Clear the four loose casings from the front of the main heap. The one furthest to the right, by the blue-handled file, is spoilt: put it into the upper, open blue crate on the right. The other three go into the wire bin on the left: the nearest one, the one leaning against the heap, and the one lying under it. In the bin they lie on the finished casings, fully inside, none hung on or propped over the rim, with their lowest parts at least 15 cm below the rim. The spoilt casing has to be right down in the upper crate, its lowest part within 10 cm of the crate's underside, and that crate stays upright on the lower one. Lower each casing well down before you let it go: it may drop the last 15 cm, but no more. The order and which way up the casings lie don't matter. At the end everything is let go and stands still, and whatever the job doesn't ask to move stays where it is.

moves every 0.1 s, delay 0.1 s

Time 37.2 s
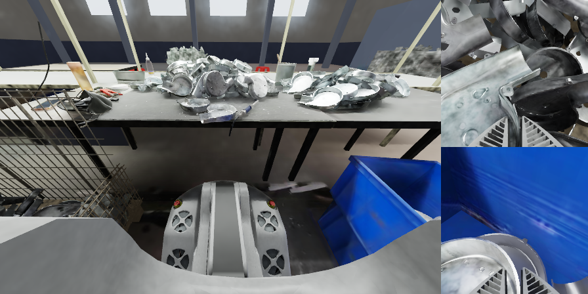C536 R734657319559572536555496417014e611578251 L305673256450583525535493594011e410566191 E500536

hold
hold
R500500500500500500519 L500500500500500500522
R500500500500500500519 L500500500500500500522
R500500500500500500517 L500500500500500500518
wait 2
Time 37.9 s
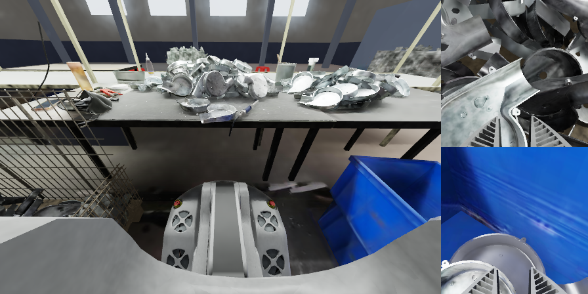C536 R734657319560572536555496417032e611578251 L305673256450583525535493594031e410566191 E500536

hold
hold
R496492497 L503490498
R493484495 L507480497
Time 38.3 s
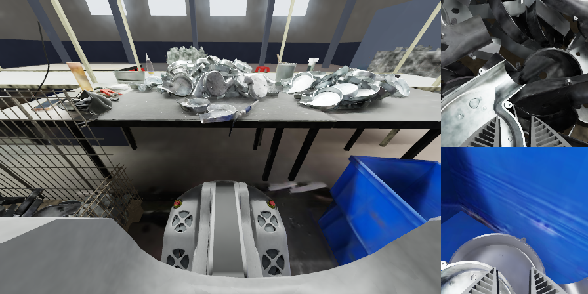C536 R734655319560571536555496417032e611578249 L305671256449583525535493594031e411566190 E500536

R486474491 L515466501502502499500
R480468488 L520457507503504498500
R473462484498497503500 L522460528507510497500
R467459480497496504500 L523466548511516497500
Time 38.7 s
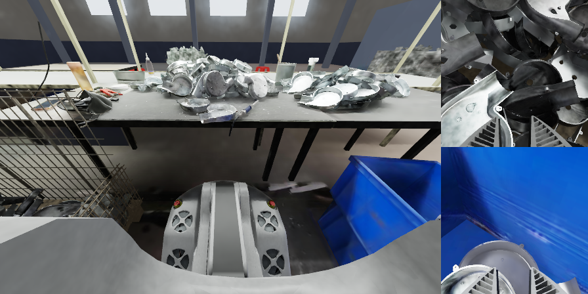C536 R727641316558572537556497417032e610579241 L311656262453582533541487590031e412562186 E500536

R465456477497495504500 L521466557513518497500
R463458478497494504500 L520465557513518497500
R468463480496495504500 L521465557513518496500
R472468483496496503500e511483476 L520466556513518496500
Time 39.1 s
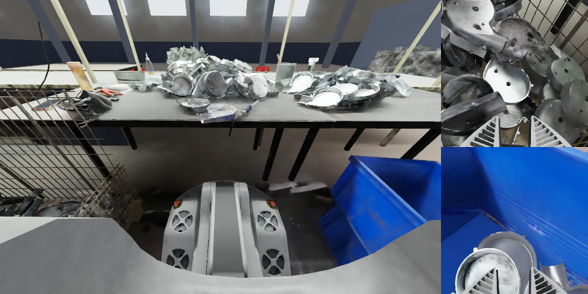C536 R714624307552577538561498421032e611576233 L320642286469575559561468572031e407556185 E500536

R480475488498497502500e512480471 L524467556512518497500e480492512
R489481485497498501500 L528470554511518498500e481495514
R495491491 L535471553511518497500
R498497497 L536471552510518497500
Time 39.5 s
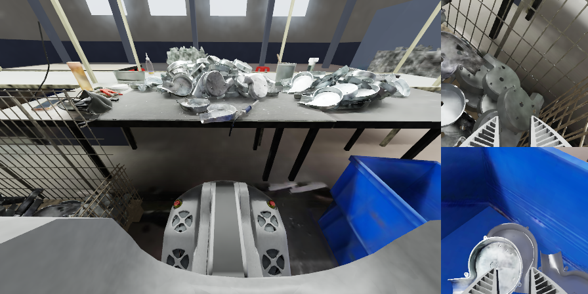C536 R709616304549579537563498422032e615571226 L332629309490563577575455548031e399552190 E500536

Re504488482 L540473548508518498500
Re505485478 L544474547507518499500
R502502494 L549476545507519499500
R500502496 L551477543506518499500
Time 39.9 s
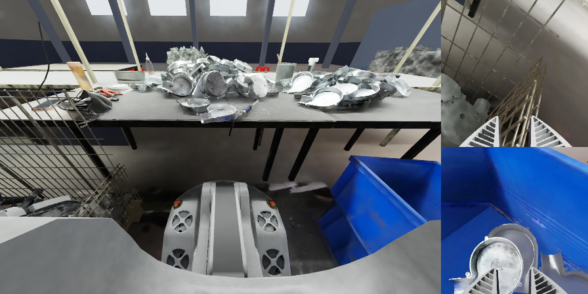C536 R709615304549579537563497423032e616567221 L350619329513555583583449521031e391549198 E500536

R498501500e503487483 L552478541505517499500e486502524
Re505483479 L555477542505518499500e486503527
R502501497 L556477542506518499500
L555477541506518499500
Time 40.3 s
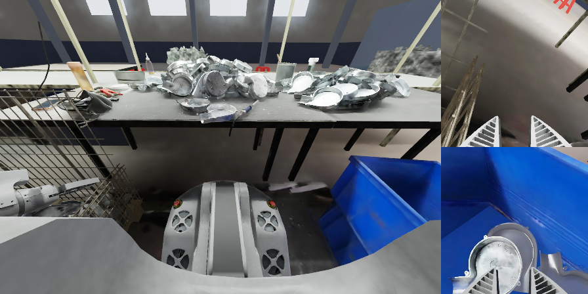C536 R709615303549579537564497423032e617564218 L372611345534549580584446496031e385549208 E500536

Re504484484 L553477541506518500500
Re504481481 L552475542506518500500
R501501497 L553474541506518500500
L552472540506517500500
